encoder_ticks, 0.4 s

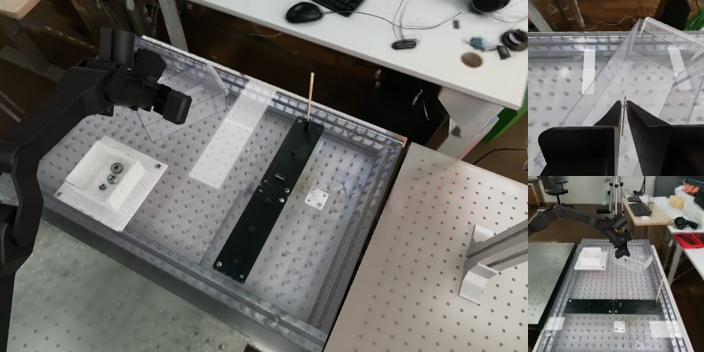R joints 29 149 128 -31 11 13, 574 283 50, 60 13 -79, 21 -98 0, 4. Camera 320 -219 685, 34 29 -89, 64 -77 0
2379,3747,3501,1690,2170,2199,4

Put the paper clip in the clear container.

2378,3743,3502,1685,2161,2197,19
